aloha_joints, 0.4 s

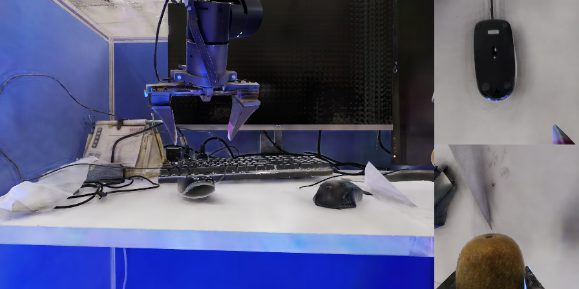R joints -23 107 85 -56 -28 -13, 388 -381 95, 31 36 -88, -8 -91 -40, 44. L joints -43 125 116 -61 -22 -54, 411 11 116, 44 6 -89, 25 -97 6, 88. Camera -29 -10 120, 100 0 -4, 0 -100 1
[-0.742, 2.178, 2.023, -1.068, -0.383, -0.947, 1.00, -0.398, 1.875, 1.476, -0.985, -0.481, -0.218, 0.50]

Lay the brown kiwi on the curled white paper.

[-0.739, 2.324, 2.277, -1.278, -0.405, -0.988, 1.00, -0.459, 1.948, 1.454, -0.968, -0.513, -0.367, 0.44]
